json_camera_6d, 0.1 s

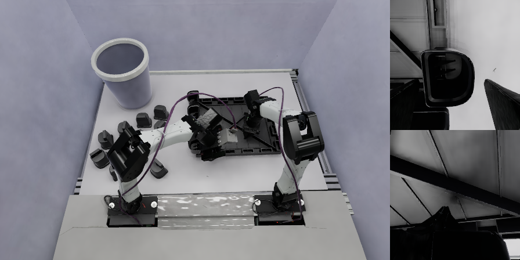R 249 29 1050, -4 37 93, 96 28 -7, 0. L 73 89 944, 51 42 75, 4 86 -51, 86. Camera 960, -1 -49 -87
{"right": {"position": [0.249, 0.029, 1.050], "rotation": [0.286, -0.884, 0.370, 0.957, 0.281, -0.071], "gripper": 0.000}, "left": {"position": [0.073, 0.089, 0.944], "rotation": [0.857, -0.292, -0.424, 0.039, 0.859, -0.511], "gripper": 0.086}}

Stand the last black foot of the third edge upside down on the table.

{"right": {"position": [0.254, 0.045, 1.067], "rotation": [0.276, -0.876, 0.395, 0.961, 0.258, -0.098], "gripper": 0.000}, "left": {"position": [0.082, 0.091, 0.958], "rotation": [0.847, -0.303, -0.436, 0.054, 0.867, -0.496], "gripper": 0.086}}
